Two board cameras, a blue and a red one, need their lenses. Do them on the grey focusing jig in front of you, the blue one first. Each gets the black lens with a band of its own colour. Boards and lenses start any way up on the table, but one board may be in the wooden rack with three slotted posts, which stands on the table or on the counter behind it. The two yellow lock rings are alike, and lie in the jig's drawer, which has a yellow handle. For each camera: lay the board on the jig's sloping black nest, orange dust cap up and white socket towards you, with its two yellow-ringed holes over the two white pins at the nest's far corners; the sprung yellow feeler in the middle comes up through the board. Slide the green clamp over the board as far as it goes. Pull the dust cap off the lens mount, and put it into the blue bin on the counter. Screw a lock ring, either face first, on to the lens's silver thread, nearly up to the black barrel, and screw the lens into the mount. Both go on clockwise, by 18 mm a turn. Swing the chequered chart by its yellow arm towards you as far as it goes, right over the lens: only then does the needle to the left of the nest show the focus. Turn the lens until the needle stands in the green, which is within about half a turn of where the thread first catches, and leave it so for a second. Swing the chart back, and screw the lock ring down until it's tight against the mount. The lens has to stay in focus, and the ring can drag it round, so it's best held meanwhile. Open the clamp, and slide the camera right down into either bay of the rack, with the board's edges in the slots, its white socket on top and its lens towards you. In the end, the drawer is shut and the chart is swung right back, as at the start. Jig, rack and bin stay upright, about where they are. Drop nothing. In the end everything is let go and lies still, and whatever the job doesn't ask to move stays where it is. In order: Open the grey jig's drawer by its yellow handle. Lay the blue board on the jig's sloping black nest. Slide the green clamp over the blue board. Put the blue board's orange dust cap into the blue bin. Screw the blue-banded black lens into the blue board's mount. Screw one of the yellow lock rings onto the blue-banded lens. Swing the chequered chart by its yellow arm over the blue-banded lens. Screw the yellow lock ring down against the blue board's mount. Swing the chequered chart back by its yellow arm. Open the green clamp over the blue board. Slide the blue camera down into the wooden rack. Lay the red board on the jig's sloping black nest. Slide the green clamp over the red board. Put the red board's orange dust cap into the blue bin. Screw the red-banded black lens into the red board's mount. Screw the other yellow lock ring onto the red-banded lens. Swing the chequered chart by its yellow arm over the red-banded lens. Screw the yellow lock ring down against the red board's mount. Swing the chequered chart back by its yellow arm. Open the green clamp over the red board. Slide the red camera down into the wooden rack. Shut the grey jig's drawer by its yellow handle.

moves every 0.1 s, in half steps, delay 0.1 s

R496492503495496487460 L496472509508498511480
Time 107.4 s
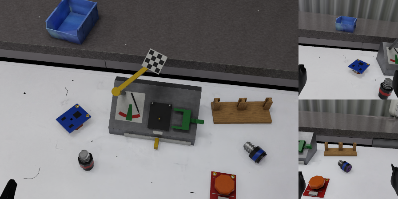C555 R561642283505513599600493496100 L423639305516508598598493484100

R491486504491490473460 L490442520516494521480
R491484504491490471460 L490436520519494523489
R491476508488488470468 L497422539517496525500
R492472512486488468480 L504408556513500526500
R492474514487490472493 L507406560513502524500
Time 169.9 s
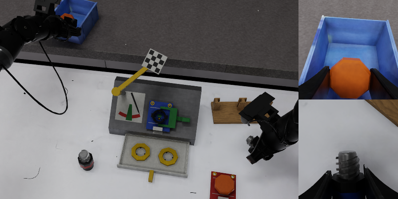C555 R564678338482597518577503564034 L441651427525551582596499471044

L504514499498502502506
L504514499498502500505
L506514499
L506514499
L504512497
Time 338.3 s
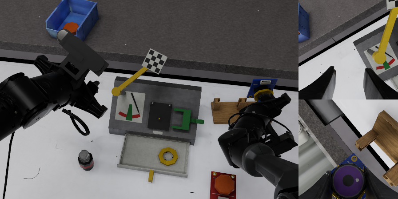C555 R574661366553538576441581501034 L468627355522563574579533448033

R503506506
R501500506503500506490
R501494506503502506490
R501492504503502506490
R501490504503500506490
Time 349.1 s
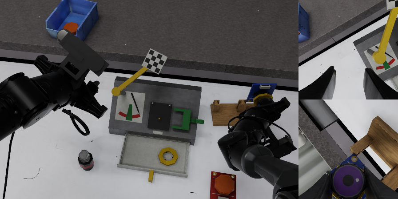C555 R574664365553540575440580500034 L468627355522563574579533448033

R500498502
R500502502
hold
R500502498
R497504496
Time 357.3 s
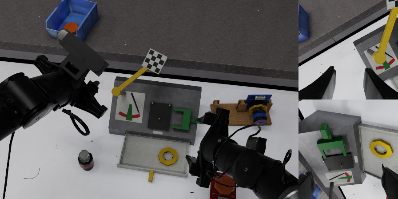C555 R524656336469571563473557423078 L468627355522563574579533448033

R504528426458470481500
R516528424457474480500
R533528425457480476500
R541526425456482474500
R551524433458486471500
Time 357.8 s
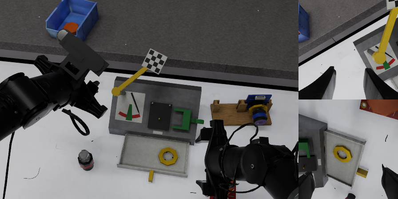C555 R526659324470585543498544410078 L468627355522563574579533448033

R556524441458490471500
R555530459460492471500
R554536472462494471500
R544552486463496476500
R535562491464498480500
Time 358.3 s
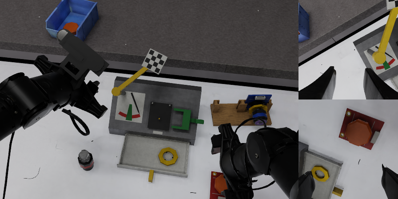C555 R537660318488596525516527405078 L468627355522563574579533448033

R527564493465500486500
R520556488470500489500
R515550481472500491500
R510544478472500493500
R509542474473502495500
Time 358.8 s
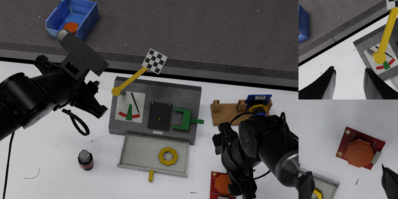C555 R541667322495598517520518404078 L468627355522563574579533448033

R509540474473502497500
R509538472473502497500
R509538472473502497500
R507534470475504497500
R506528468478458494500
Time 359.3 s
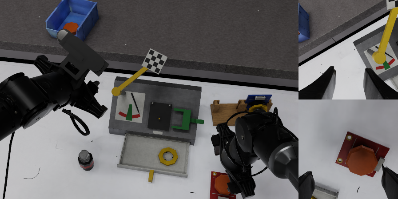C555 R542672323496599513522513403078 L468627355522563574579533448033

R506522466480414492500
R506520468482380489500
R504520467481368487500
R504520467481366487500
R504518467482364489500
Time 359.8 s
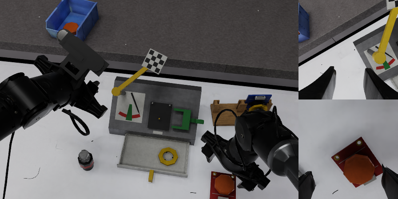C555 R541673323495599511578510438078 L468627355522563574579533448033

R504518467480408492500
R504518467479454496500
R504518465479490498500
R504518465480502500500
R504518465480504500500
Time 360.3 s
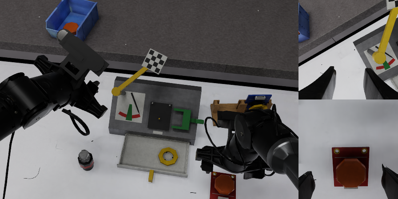C555 R542673322496600508599506484078 L468627355522563574579533448033

R504518465480504500500
R502516469482504499500
R499510476486504501500
R497506484490504502500
R497502493
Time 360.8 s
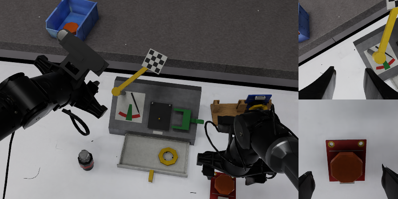C555 R542675319497600502599503484078 L468627355522563574579533448033

hold
hold
hold
hold
hold
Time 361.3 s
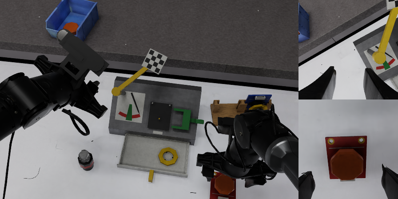C555 R542675318496600499598504482078 L468627355522563574579533448033

hold
R499514506504500499500
R497530515510500500500
R496548511508500500500
R495560505
R497558493498498500500
R498552488496498499500
R498532490
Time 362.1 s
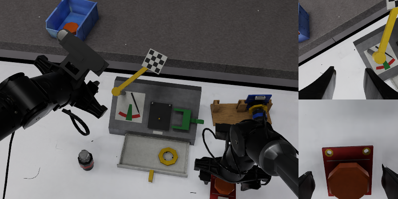C555 R542684319496600501598504481078 L468627355522563574579533448033

R499516494
R499508496
R497506496
R497504496
R497504494
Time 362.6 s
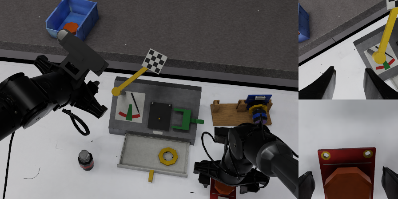C555 R542687318496600500598504481078 L468627355522563574579533448033

R499504496500498500460
R500502498500498500460
R500502498500498500460
R500502498500498500460
R500502498500498500460
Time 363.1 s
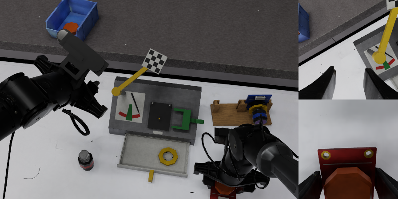C555 R542687318496600500598504481060 L468627355522563574579533448033

R500502498500498500460
R500486492496498499490
R501470486494498499490
R500458492496500499490
R499446504502500500490
R498452513506500501490
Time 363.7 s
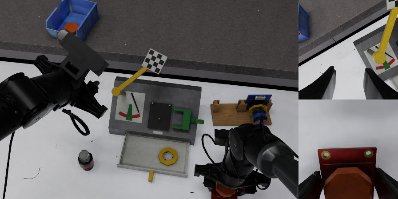C555 R542685316497600497598503482060 L468627355522563574579533448033

R499464514506500501490
R498474511
R500478510
R500478510
R500478510
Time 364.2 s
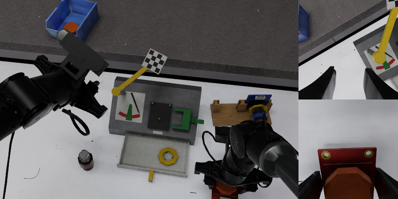C555 R542683316496600498598503482060 L468627355522563574579533448033

R500482510
R499488506
R501494504
hold
hold
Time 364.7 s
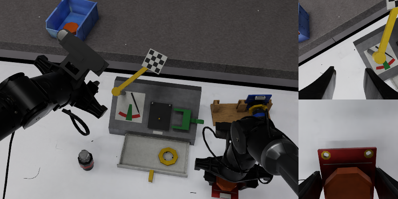C555 R542680318496600500598504482060 L468627355522563574579533448033

hold
R499482506503500495490
R498464513504498491490
R490438534513498485490
R481420552521500484490
R471428564528500485490
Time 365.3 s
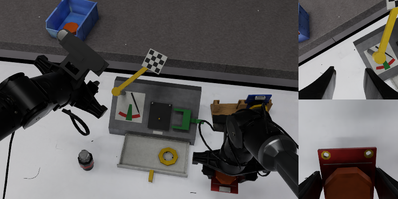C555 R541675320499600502599501484060 L468627355522563574579533448033

R464442568532502486490
R464456566530502488490
R457464565531502490490
R451468566531500492490
R446468567533498494490
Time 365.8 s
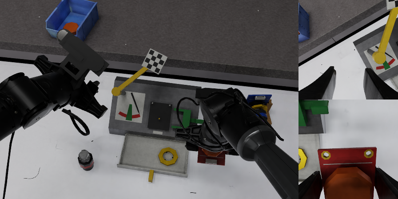C555 R532663333508597522599496483060 L468627355522563574579533448033

R459476554528498495490
R455472553528498497490
R447468555530500498490
R436460561535498502490
R428460562537496503490
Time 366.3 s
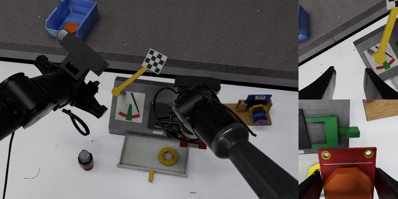C555 R522658341510593535598496483060 L468627355522563574579533448033

R424460563540496505490
R445470551531496504490
R443488545530496507490
R441500544530496507490
R452498539527496505490
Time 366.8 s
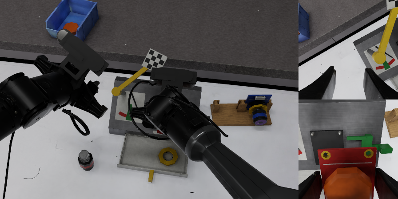C555 R510656348508587549599501483060 L468627355522563574579533448033

R462508536521494504490
R472514534517494505490
R481510530515496503490
R489512529511496502490
R497510527508496500490
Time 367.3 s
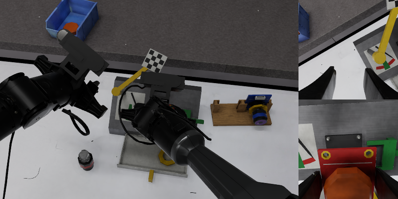C555 R504662352506584554598504483060 L468627355522563574579533448033

R499508527508496499490
R497502527510496500490
R497490525513496502490
R497480525513496502490
R496476523513496502490
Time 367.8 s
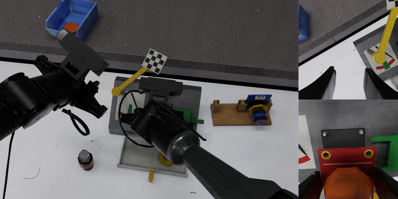C555 R504667352507585552598503483060 L468627355522563574579533448033

R498476523513496502490
R498476523513496502490
R498476523513496502490
R498482523513496502490
R498488523511498502490
R499498516
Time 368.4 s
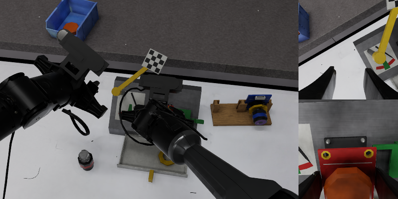C555 R504666354506583555599503484060 L468627355522563574579533448033

R500506512
R500512512500500500490
R500510508
R499504506
hold
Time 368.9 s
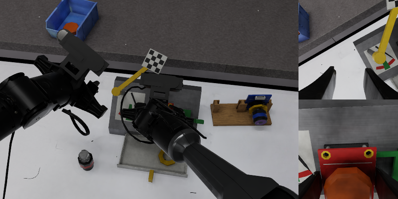C555 R504667357506582557599504484060 L468627355522563574579533448033

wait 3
R498504502
R499510504
R499512504
R499508504
hold
